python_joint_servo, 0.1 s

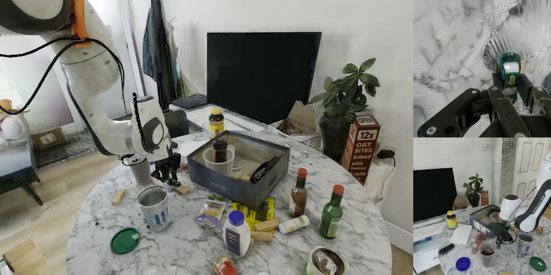R joints 10 36 3 -123 -18 169 117, 569 157 54, 16 1 -99, 99 5 16, 27. Camera 156 -416 590, 65 59 -47, 64 -76 -7
arm.servo_j([0.183, 0.627, 0.054, -2.148, -0.318, 2.941, 2.040])
arm.gripper.move(0.027)

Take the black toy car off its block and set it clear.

arm.servo_j([0.249, 0.508, 0.071, -2.363, -0.358, 2.979, 2.026])
arm.gripper.move(0.000)
